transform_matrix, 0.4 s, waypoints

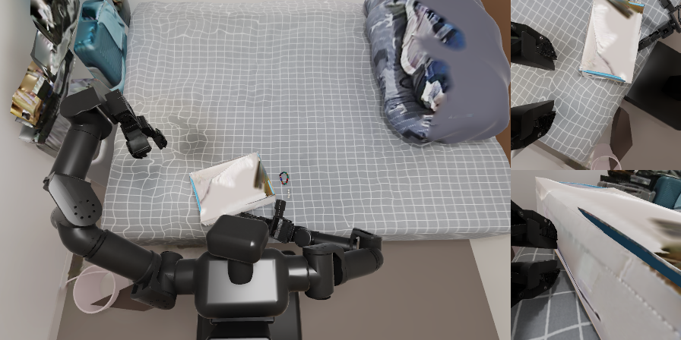R 271 11 57, 42 75 -51, 2 -57 -82, 18. L 425 325 484, -10 -3 -99, -49 87 2, 50. Camera 7 -39 1360, 36 -1 -93, -2 -100 0
right matrix: 0.909 0.018 0.417 0.271 -0.332 -0.573 0.749 0.011 0.252 -0.820 -0.515 0.057; gripper: 0.018
left matrix: -0.868 -0.487 -0.095 0.425 -0.487 0.873 -0.031 0.325 0.098 0.019 -0.995 0.484; gripper: 0.050

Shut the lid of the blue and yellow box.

right matrix: 0.917 0.020 0.399 0.266 -0.300 -0.625 0.721 -0.002 0.264 -0.780 -0.567 0.070
left matrix: -0.868 -0.487 -0.095 0.425 -0.487 0.873 -0.030 0.325 0.097 0.020 -0.995 0.484
